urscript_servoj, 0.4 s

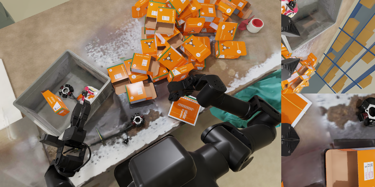R joints 27 -58 -14 -142 7 58 78, 302 -294 13, 8 32 -94, 95 -32 -3, 0. L joints 6 21 21 -144 101 55 33, 442 137 247, 81 -54 -22, -30 -71 64, 50. Camera 133 19 981, 28 -17 -94, -51 -86 0
servoj([0.4691, -1.0146, -0.2457, -2.4853, 0.1286, 1.0070, 1.3597]) # right
rq_move(255) # right
servoj([0.1005, 0.3723, 0.3678, -2.5102, 1.7602, 0.9662, 0.5807]) # left
rq_move(136) # left

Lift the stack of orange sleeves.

servoj([0.7320, -0.9078, -0.4760, -2.5499, 0.1831, 0.8978, 1.4076]) # right
servoj([0.2447, 0.2817, 0.2828, -2.4986, 1.8699, 0.9378, 0.3651]) # left
rq_move(137) # left
